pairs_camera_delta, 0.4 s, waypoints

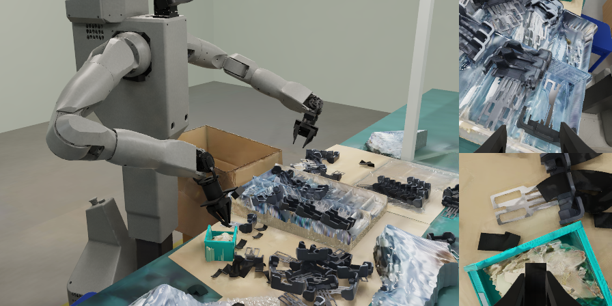R -10 225 1697, 39 91 17, -47 35 -81, 16. L 292 -40 2170, -41 78 -48, -91 -37 17, 41. Camera 909, 0 -94 -34

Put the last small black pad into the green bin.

R: position x=-10 y=+30 z=+11 rotation rx=+0.6 ry=-0.1 rz=+0.3 grip=-6 | L: position x=+0 y=-1 z=-1 rotation rx=+0.1 ry=+0.0 rz=+0.1 grip=+1
